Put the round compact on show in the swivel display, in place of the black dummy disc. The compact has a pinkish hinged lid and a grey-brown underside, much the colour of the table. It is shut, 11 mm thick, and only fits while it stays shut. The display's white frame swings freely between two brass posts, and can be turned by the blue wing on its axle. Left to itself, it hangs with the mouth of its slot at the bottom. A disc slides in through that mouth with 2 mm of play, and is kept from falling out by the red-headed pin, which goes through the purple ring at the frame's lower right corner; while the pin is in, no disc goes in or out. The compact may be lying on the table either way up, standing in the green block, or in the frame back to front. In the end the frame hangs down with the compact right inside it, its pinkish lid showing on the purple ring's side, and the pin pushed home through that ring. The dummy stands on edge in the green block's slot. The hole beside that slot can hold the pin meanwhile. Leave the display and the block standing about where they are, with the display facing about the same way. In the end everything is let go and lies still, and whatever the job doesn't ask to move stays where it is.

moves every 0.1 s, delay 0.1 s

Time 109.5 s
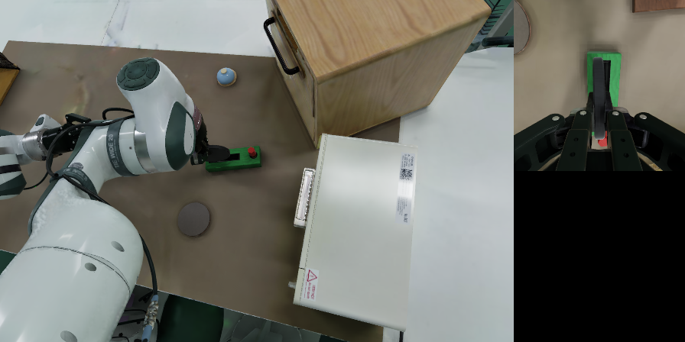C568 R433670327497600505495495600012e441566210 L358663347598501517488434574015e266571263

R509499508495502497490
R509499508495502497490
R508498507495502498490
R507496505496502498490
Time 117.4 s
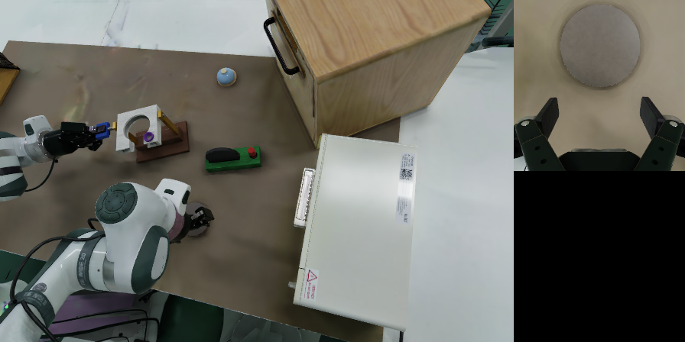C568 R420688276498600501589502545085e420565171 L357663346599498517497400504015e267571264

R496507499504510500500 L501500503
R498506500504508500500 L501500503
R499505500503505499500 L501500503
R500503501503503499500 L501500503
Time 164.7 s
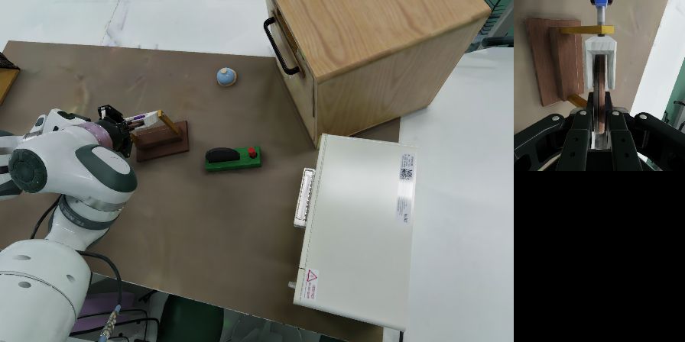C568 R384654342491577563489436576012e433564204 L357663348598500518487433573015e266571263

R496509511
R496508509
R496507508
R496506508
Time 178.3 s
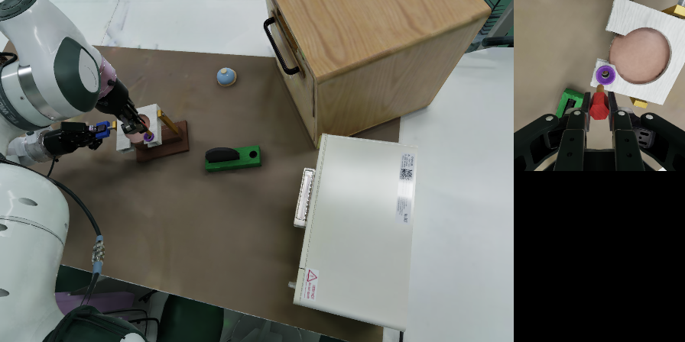C568 R397647336497600498457500590021e430570220 L357663347598498517497400501015e267571265

R494493503497500496490
R494494503498500497490
R494494503498500497490
R495493503498500497490
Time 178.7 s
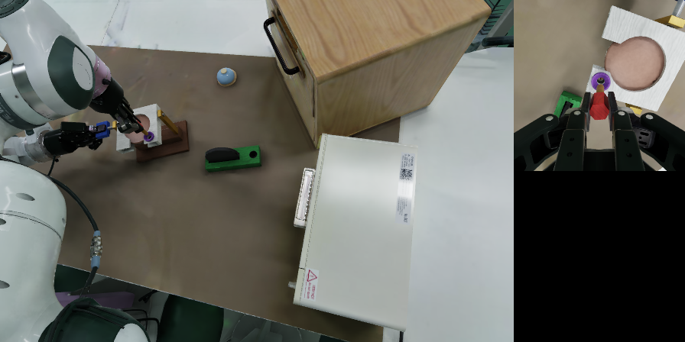C568 R394647336497600498455501589021e429571222 L357663347598498517497400501015e267571265

R498493503498501496490
R501493502498501496490
R503493502498501496490
R503493501498502497490
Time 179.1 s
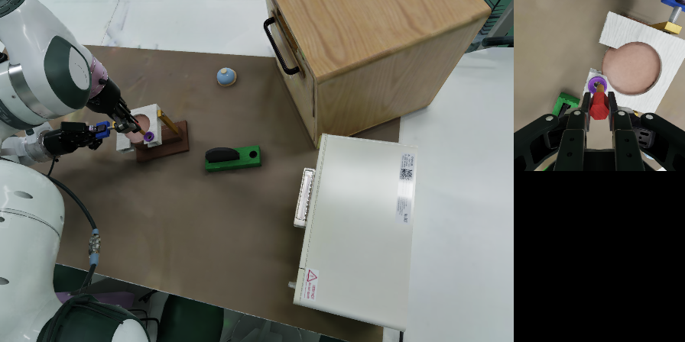C568 R393647337497600498454501589021e429572223 L357663347598498517497400501015e267571265

R503493501498502497490
R502493501498502497490
R502495502
R501497502
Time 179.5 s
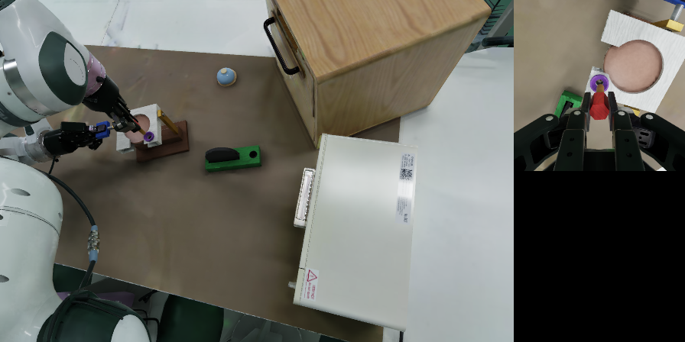C568 R393646336500600496455503589021e429572223 L357663347598498517497400501015e267571265

R501499502
hold
hold
hold
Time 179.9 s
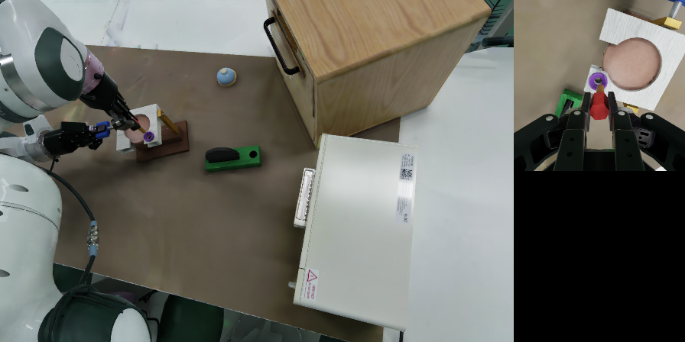C568 R393645337501600496456504590021e428573225 L357663347598498517497400501015e267571265

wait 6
R501501498
R501503498 L499500500
R501508497
R501513497501500501490
R501519496
R501521498503500501490
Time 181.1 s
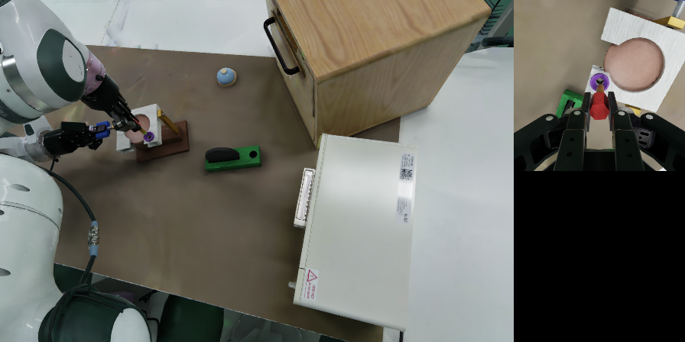C568 R394647337501600495456505589021e428573225 L357663347598498517497400501015e267571265

R501522498503500501490
R501521498504500501490
R501516498503500501490
R501514498503500501490
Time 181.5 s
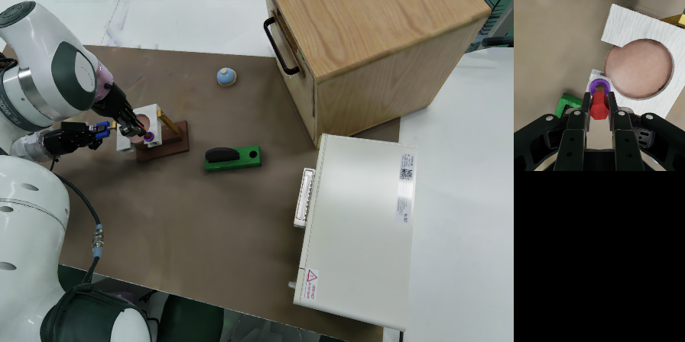C568 R394653336501600495456505589021e428573225 L357663347598498517497400501015e267571265

R501511498503500501490
R501511499503500501490
R501511499503500501490
R501508499503500501490
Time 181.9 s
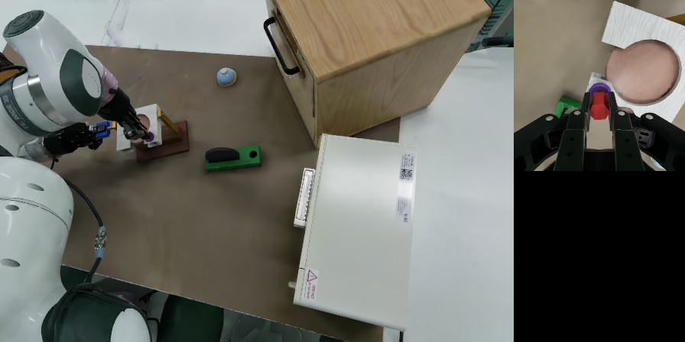C568 R394657336501600496456504589021e428573225 L357663347598498517497400501015e267571265

R501508499503500501490
R501508499
R501506499
R501504499
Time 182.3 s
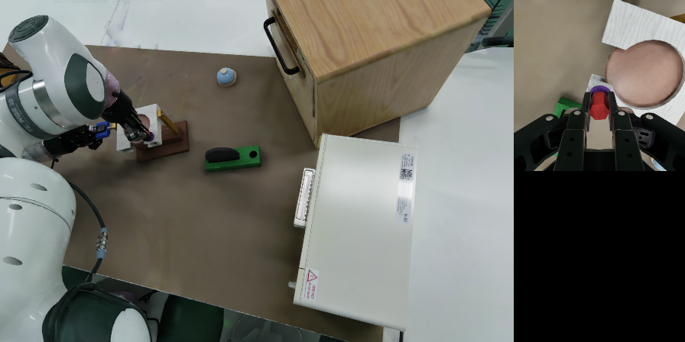C568 R394659336501600496456504590021e428573225 L357663347598498517497400501015e267571265

R501503499
R501502499
hold
hold
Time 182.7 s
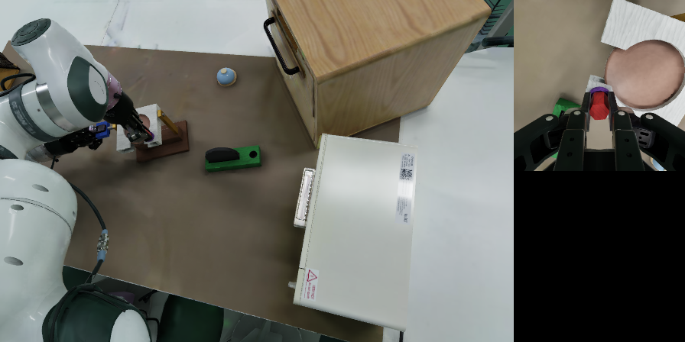C568 R394659336500600497456503590021e428573224 L357663347598498517497400501015e267571265

hold
hold
hold
hold
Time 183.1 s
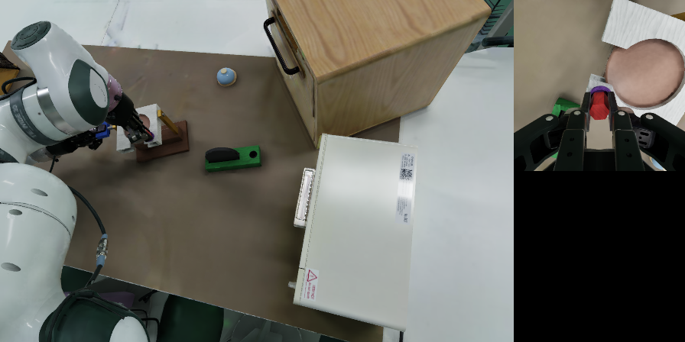C568 R394659336500600499456501590021e428572223 L357663347599498517497400501015e267571265

hold
R500500500499500500515
R500500500499500500515
R500500500499500500515
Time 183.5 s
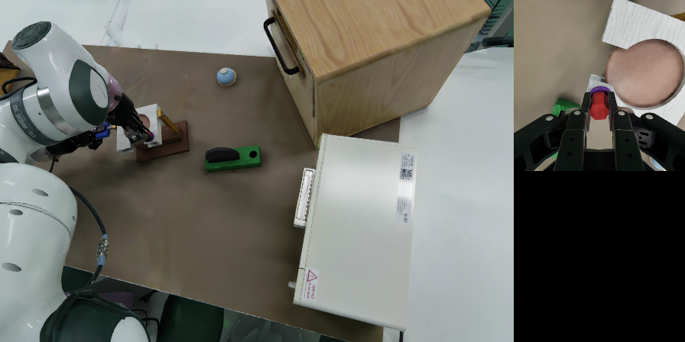C568 R394659336500600499456501590027e429572223 L357663347599498517497400501015e267571265

R499500500499499500509
hold
hold
hold
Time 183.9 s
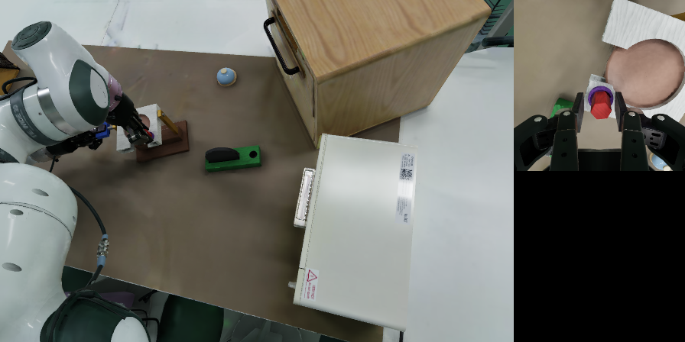C568 R394659336500600499456501590036e429572223 L357663347599498517497400501015e267571265

hold
hold
hold
hold
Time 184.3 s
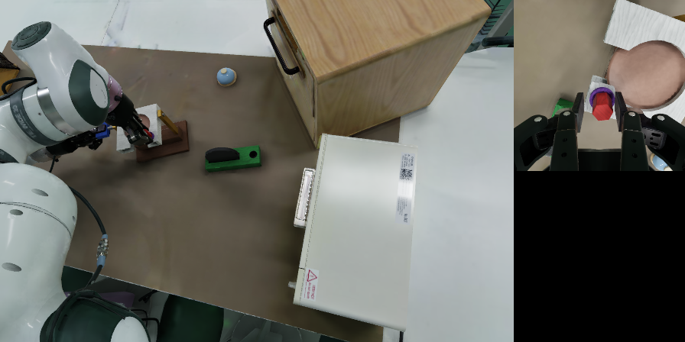C568 R394659335500600498455502589036e429572223 L357663347599498517497400501015e267571265

R500495502
R500491502
R499481502
R499472502
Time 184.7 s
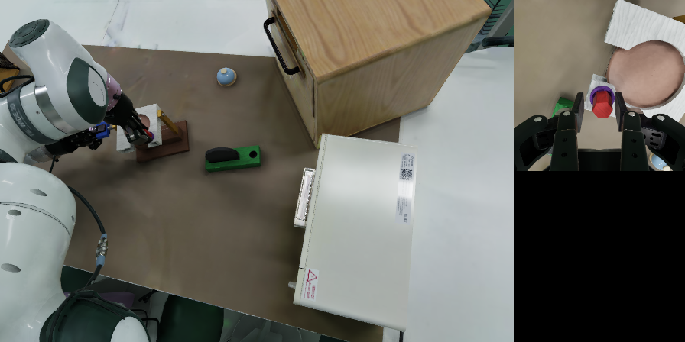C568 R394657336500600498455502589036e429572223 L357663347599498517497400501015e267571265

R496463502 L499500500503500500490
R493457502 L499500500505500501490
R487454503 L499500500512500502490
R483454503 L500500500518500503490
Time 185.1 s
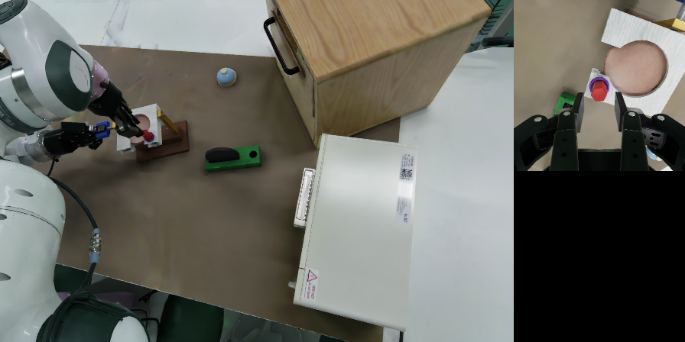C568 R393646336500600498454502589036e428572223 L357663347599498517498400497015e267571265

R484463504 L500500500522500503490
R486473505 L500500500525500503490
R490487506 L500500500526500504490
R493497507500503499500 L500500500526500504490
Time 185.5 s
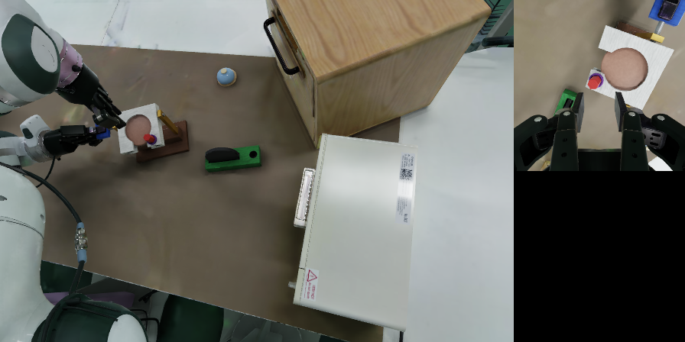C568 R389635336499600498453501588036e428572223 L357663347599498517502403477015e267571265

R495503507500503499500 L500500500527500503490
R496504506500503499500 L500500500527500503490
R496503505 L500500501527501503490
R496502504 L500500501527501503490
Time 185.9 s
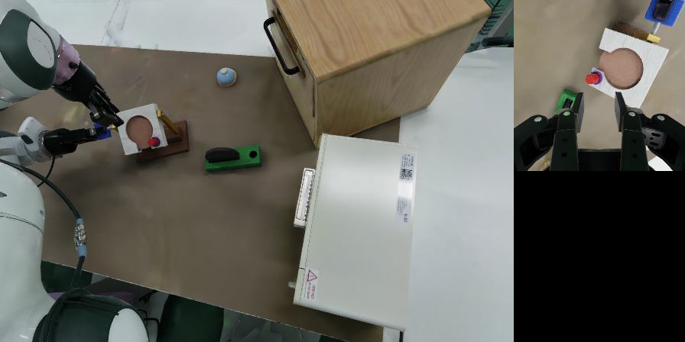C568 R389635336499600498454502589036e428573224 L357664347599498516506412452015e267571265

R497501503 L500500501527501503490
R498501502 L500500500527501503490
L500500500526501503490
L500500500526501503490
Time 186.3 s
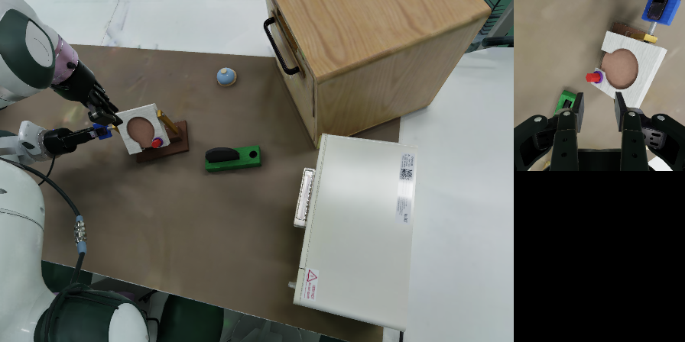C568 R388635337500600498455502589036e427573225 L357664347599499516510429430015e267572265

L500500500527501503490
L501500500527501503490
L501500500527501503490
L501500500527501503490
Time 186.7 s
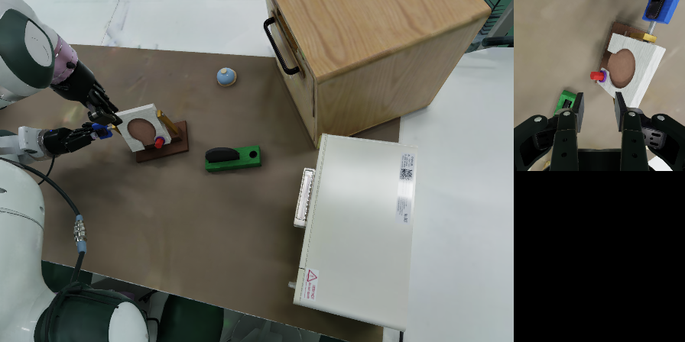C568 R387635337500600498455502589036e427573225 L357664347599499515513450414015e267572265

L501500500527501503490
L501501500526501503490
L501501500526501503490
L501501499525501503490
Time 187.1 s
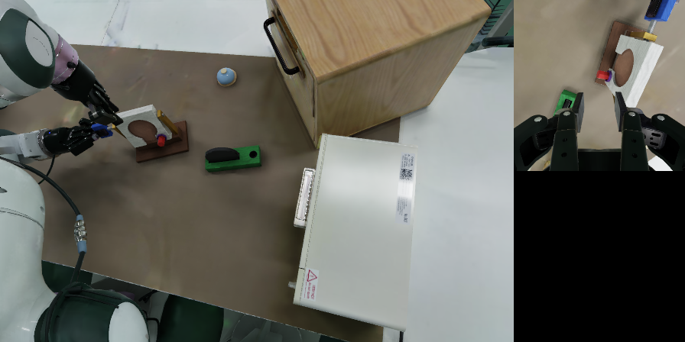C568 R388635337500600498456502590036e427573225 L357664347599499515514479403015e267572265

L501501499520501502490
L501501499516501501490
L501501499510501501490
L501501499506501500490
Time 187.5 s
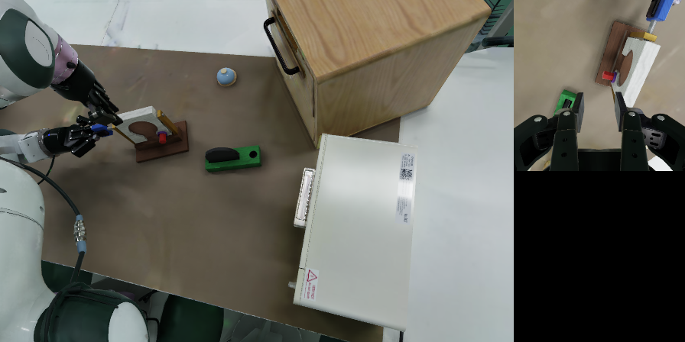C568 R388635337500600498456502590036e427573225 L357664347599500515514496401015e267572265

L501501499503501500527
L501501499502501499527
L501501499501501499527
L502498501501501499516
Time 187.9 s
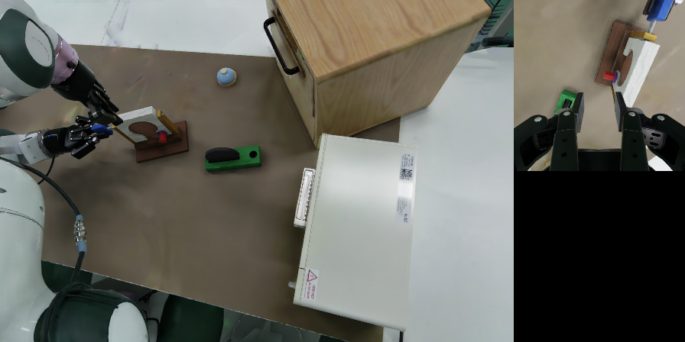C568 R388635337500600498456502590036e427573225 L356665346599501514514498401032e267572265

L505495501
L506493501
L505494502
L503496503
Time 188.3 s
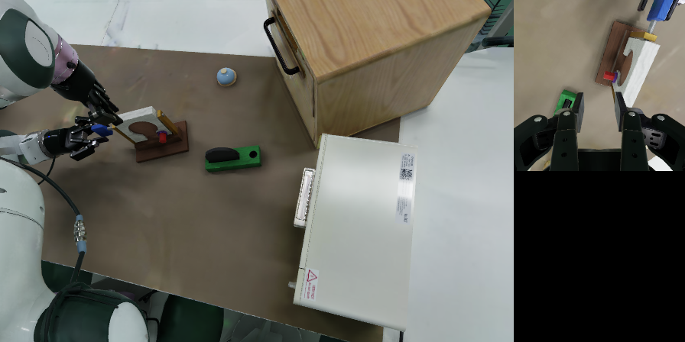C568 R388635337500600498456502590036e427573225 L357665346599500513513499401042e268572265

L501497504
L500499503
L500500502
hold
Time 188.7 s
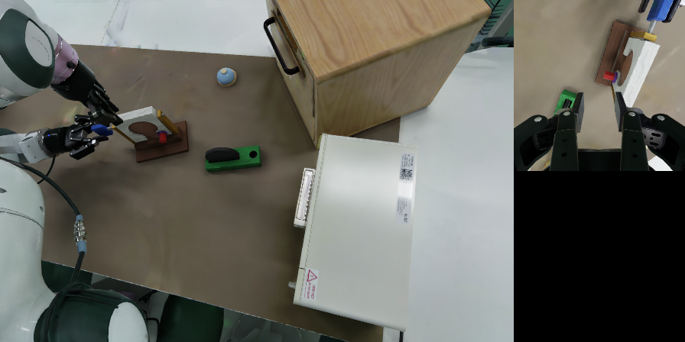C568 R388635337500600498456502590036e427573225 L357664346599499513513499401042e268572265

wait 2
L496499501
L492499500
L482499498
L475500496
L475500494
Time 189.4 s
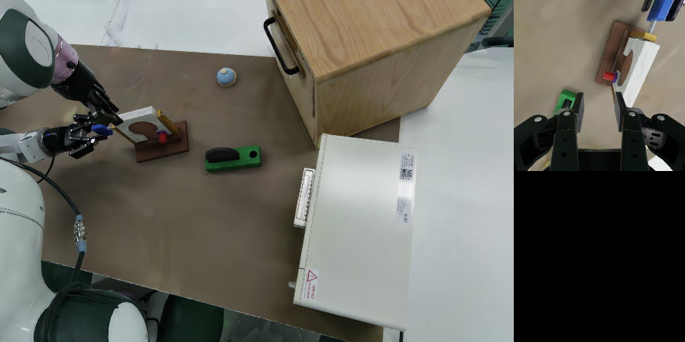C568 R388635337500600498455502589036e427573225 L355664347599499514514499401042e268572265

L475500491
L477499490
L480498489
L482496488
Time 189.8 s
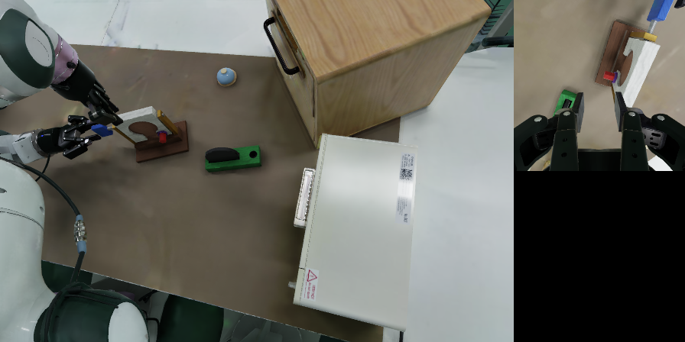C568 R388635337500600498455502589036e427573225 L349665348599499514514498401042e266572266

L483496488
L486495488
L486495488
L486495488
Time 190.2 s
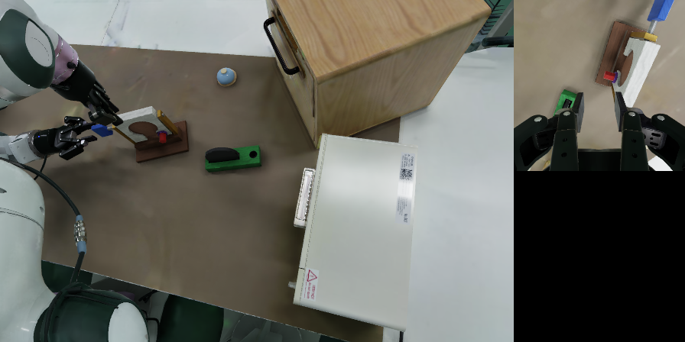C568 R388636337500600498455502589036e427573225 L346665348599499514514498401042e265572266

L486495488
L488494488
L490494488
L492494489
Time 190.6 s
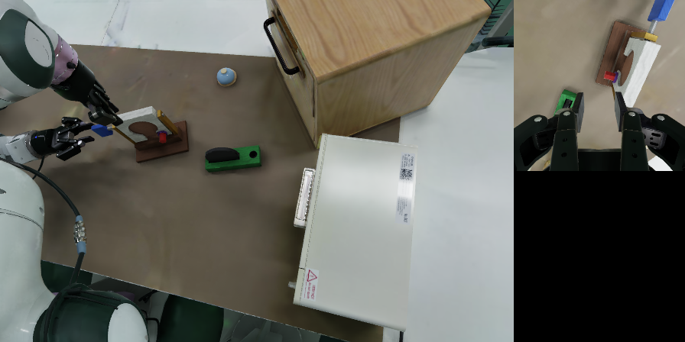C568 R388635337500600498455502589036e427573225 L344665347599499514514498401042e265571266

L493495489
L494495489
L494496489
L494495491
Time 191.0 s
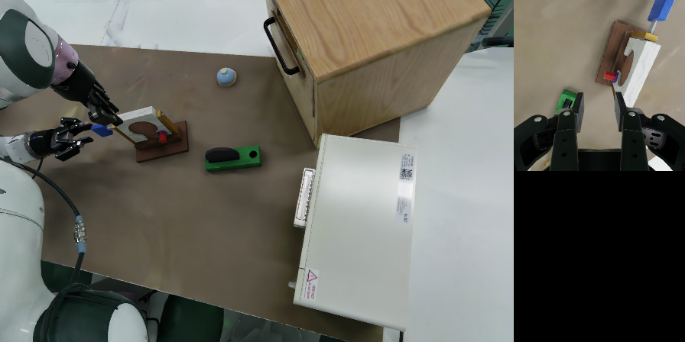C568 R388635337500600498455502589036e427573225 L343665346599499514514498401042e264571265

L496496494
L499498496
hold
L502501500
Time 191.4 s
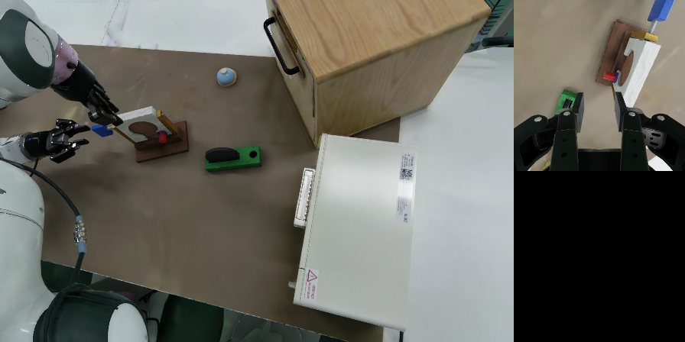C568 R388635337500600498455502589036e427573225 L342664344599499513513499401042e263570263

L502502501
L501502502
L501502503
L501502503
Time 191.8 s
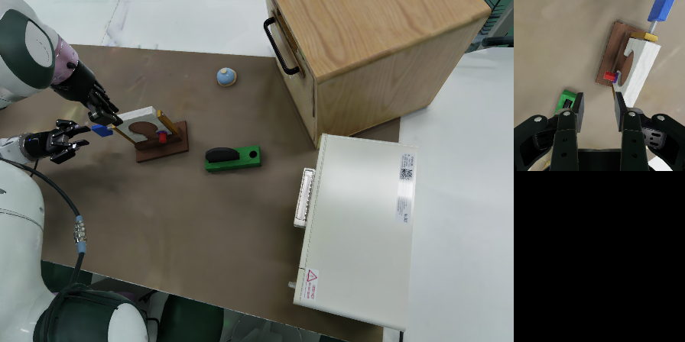C568 R388635337500600498455502589036e427573225 L342664344599499513513499401042e263570263

L501502503
L501502503
L501502503
L501502503
L501502503
L501502503
L501502502
L501502502
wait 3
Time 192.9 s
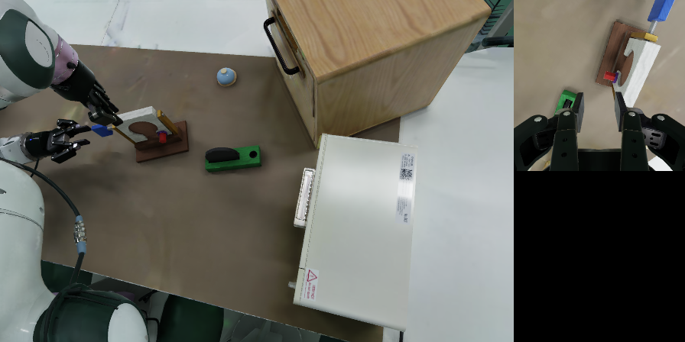C568 R388635337500600498455502589036e427573225 L342664344599499513513499401042e263570264

hold
hold
hold
hold
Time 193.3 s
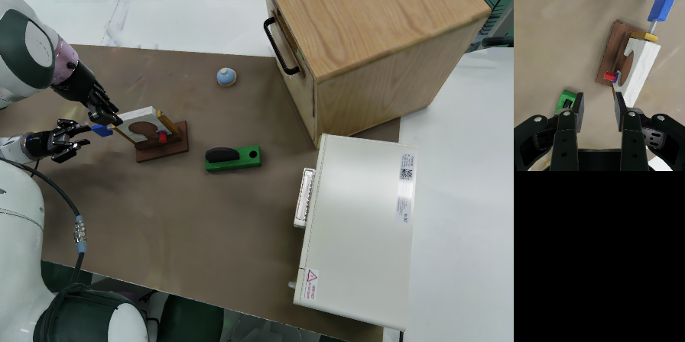C568 R388635337500600498455502589036e427573225 L342664345599499513513499401042e263570264

done
